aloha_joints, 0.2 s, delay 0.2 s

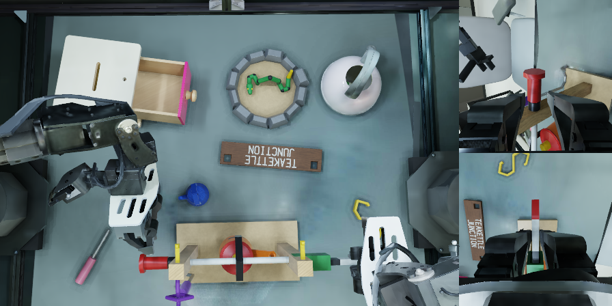R joints 20 -16 20 -1 85 -160, -93 -202 216, 1 0 -100, -100 -1 -1, 8. L joints 18 4 18 -48 87 -154, -63 123 203, -77 -1 -64, 64 2 -77, 23. Camera 2 -8 858, 12 0 -99, -1 -100 0
[0.310, 0.071, 0.316, -0.830, 1.523, -2.691, 0.37, 0.347, -0.277, 0.352, -0.010, 1.482, -2.786, 0.13]

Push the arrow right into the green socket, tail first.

[0.310, 0.071, 0.316, -0.830, 1.523, -2.691, 0.39, 0.330, -0.230, 0.303, -0.009, 1.487, -2.804, 0.00]
